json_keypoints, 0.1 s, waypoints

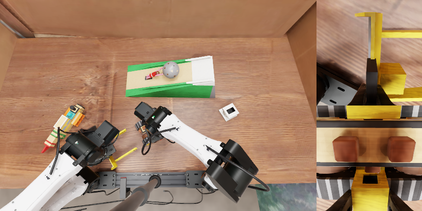R 187 -37 74, -1 0 -100, 46 -89 0, 32. L 111 182 113, 5 5 -100, 54 -84 -2, 8. Camera 53 -33 850, 33 0 -95, -1 -100 0
{"right": {"points": [187.9, -37.4, 193.7, 175.2, -14.3, 73.8, 198.8, -60.3, 73.6]}, "left": {"points": [105.1, 175.4, 232.2, 118.7, 169.7, 112.3, 103.7, 193.4, 112.8]}}

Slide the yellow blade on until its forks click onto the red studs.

{"right": {"points": [190.1, -38.5, 195.7, 186.4, -28.5, 75.8, 195.7, -46.2, 75.7]}, "left": {"points": [104.3, 176.4, 232.1, 116.4, 173.0, 112.4, 105.8, 190.0, 112.5]}}
